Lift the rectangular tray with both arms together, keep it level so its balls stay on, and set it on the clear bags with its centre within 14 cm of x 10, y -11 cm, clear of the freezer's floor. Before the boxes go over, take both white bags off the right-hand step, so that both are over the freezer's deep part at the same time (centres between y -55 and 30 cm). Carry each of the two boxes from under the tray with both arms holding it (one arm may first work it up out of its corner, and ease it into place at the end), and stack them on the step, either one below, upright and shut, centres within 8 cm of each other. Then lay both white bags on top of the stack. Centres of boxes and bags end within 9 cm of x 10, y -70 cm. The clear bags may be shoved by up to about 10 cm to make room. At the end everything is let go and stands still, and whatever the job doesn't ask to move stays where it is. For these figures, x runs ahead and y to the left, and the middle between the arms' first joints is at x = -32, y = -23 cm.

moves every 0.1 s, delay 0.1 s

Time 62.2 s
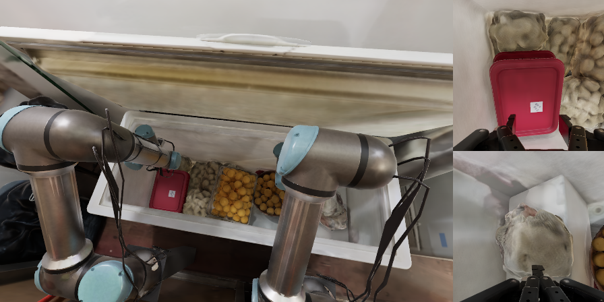C568 R587762299557574464424564513000 L391767326496596473598500483060

R504500501500500497500
R504499501500500497500
R503499501
R502499501
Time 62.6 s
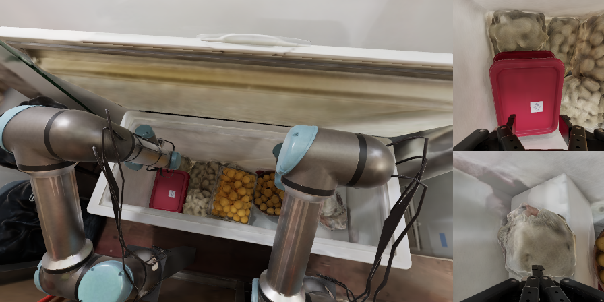C568 R588763299559573464426566512000 L391767326496596473598500483060

hold
hold
hold
R505501497499501500500
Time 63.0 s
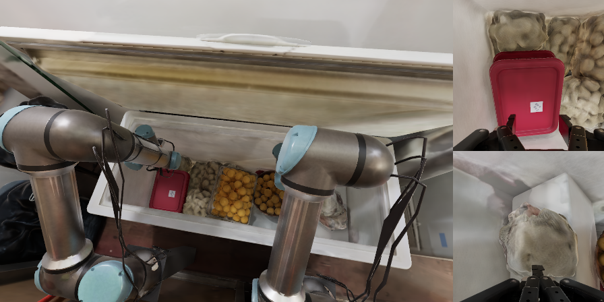C568 R588762299559572464427567512000 L391767326496596473598500483060

R510502494498502501500
R514504490498502502500
R518505488497503503500
R519505486497503503500
R520506485497503503500
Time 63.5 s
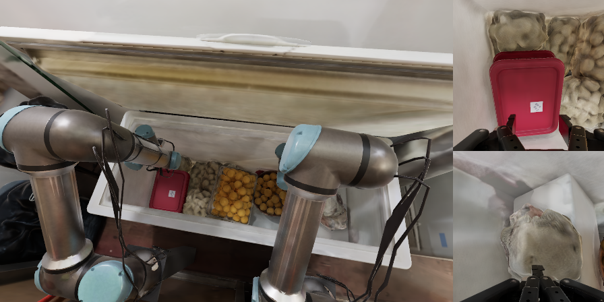C568 R591763297558572462426566512000 L391767326496596473598500483060

R520505485497503503500
R520506485497503503500
R520506485497503503500
R520506485497503503500
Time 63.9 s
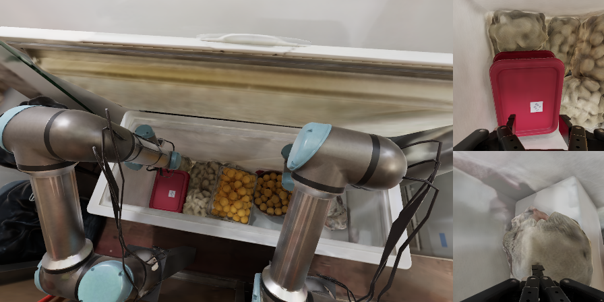C568 R596764294556572459425565513000 L391767326496596473598500483060

R520505486497503503500
R520505486497503503500
R520505486497503503500
R520506485496503503500
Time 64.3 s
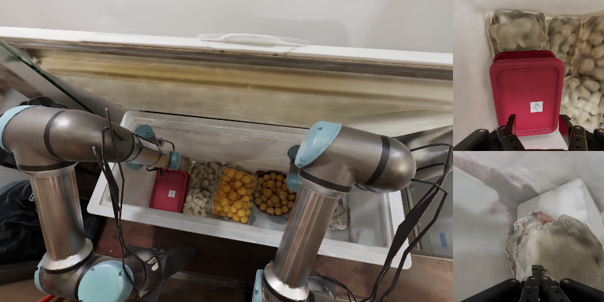C568 R601765291553572456424564513000 L391767326496596473598500483060

R520506485496503503500
R520506485497503503500
R520505485497503503500
R520505486497503503500
